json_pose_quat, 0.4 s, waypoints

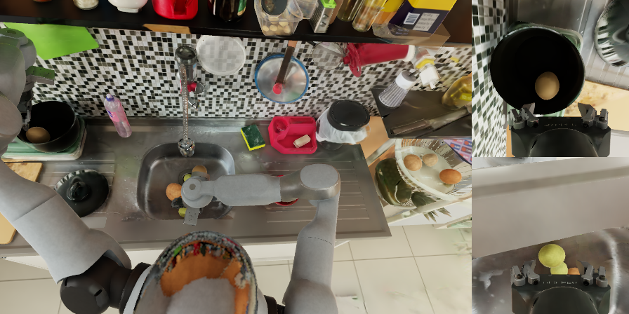R 312 159 66, 8 23 -97, -12 97 22, 74. L 404 738 296, -16 30 -94, -89 -45 0, 78. Camera -2 -3 1113, 50 2 -87, 23 -97 11
{"right": {"position": [0.312, 0.159, 0.066], "rotation": [0.048, -0.053, 0.991, 0.112], "gripper": 0.074}, "left": {"position": [0.404, 0.738, 0.296], "rotation": [0.090, -0.839, 0.516, 0.148], "gripper": 0.078}}

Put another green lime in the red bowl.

{"right": {"position": [0.315, 0.162, 0.019], "rotation": [0.047, -0.052, 0.992, 0.106]}, "left": {"gripper": 0.079}}
